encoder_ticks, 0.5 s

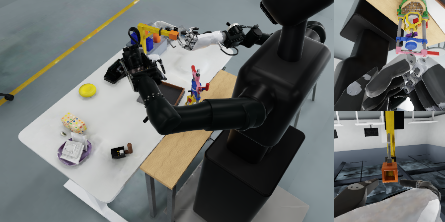R joints 35 -19 56 108 129 -19 10, 433 -8 428, 97 24 -3, -24 97 5, 34, tips -15 117 192, -16 177 201, -26 128 150, -48 134 143, -69 139 137. L joints -93 53 -6 -80 76 -47 -26, 374 160 361, -59 -47 -66, 71 -70 -13, 36, tips 58 127 193, 60 186 202, 60 135 146, 80 139 136, 101 145 128. Camera -145 775 1143, 40 -48 -78, -77 -64 0
2444,1831,2690,3277,3512,1828,2161,34,-15,117,192,-16,177,201,-26,128,150,-48,134,143,-69,139,137,990,2655,1980,1137,2915,1511,1751,36,58,127,193,60,186,202,60,135,146,80,139,136,101,145,128

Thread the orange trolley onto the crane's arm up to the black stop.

2440,1833,2691,3281,3509,1833,2160,19,-15,123,191,-16,171,200,-26,128,150,-48,134,143,-69,139,137,990,2655,1980,1137,2915,1511,1751,41,58,127,192,60,185,201,60,135,146,80,139,136,101,145,128
